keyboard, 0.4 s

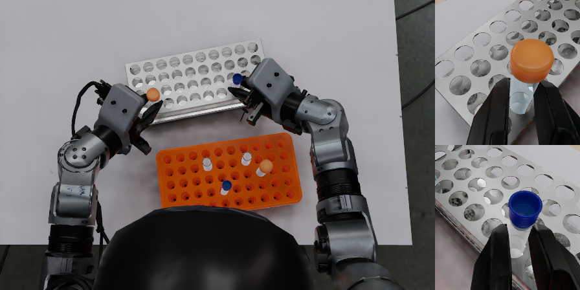R 33 709 222, -75 47 47, 56 7 82, 12. L -106 700 192, 54 51 67, 79 -1 -62, 15. Camera 798, 0 99 17, 100 0 0

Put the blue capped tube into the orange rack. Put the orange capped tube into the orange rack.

R> d3 r53 w4 x12 L> r47 w2 x15
